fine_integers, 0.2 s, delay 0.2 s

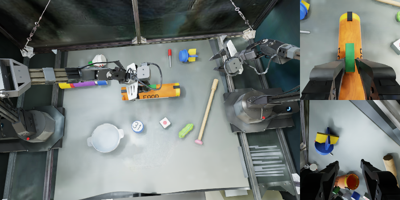R 224 -341 77, 14 66 -74, -71 -46 -54, 42. L 129 -25 91, 0 -68 -73, -100 2 -1, 16. Camera -181 -17 835, 32 -1 -95, -9 -100 -1
22364,-34142,7710,-21992,9923,2026,4157,12888,-2532,9119,17642,-18006,7117,1588

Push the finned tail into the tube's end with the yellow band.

25654,-32295,6871,-18291,11259,1330,4176,12679,-2824,8905,17540,-18040,7181,0
